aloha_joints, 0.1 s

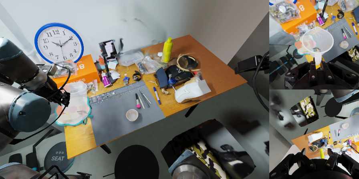R joints 46 -126 109 -95 -71 -42, 375 -364 439, 48 -1 -88, -2 100 -2, 88. L joints 73 -117 124 -102 -92 -191, 340 330 250, 7 -5 -100, -10 -99 4, 20. Camera 71 -4 750, 58 3 -82, 4 -100 -2
[1.269, -2.040, 2.172, -1.779, -1.598, -3.341, 0.22, 0.796, -2.205, 1.910, -1.653, -1.236, -0.740, 1.00]

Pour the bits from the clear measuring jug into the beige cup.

[1.224, -1.963, 2.119, -1.726, -1.653, -3.381, 0.00, 0.796, -2.205, 1.910, -1.653, -1.236, -0.740, 1.00]
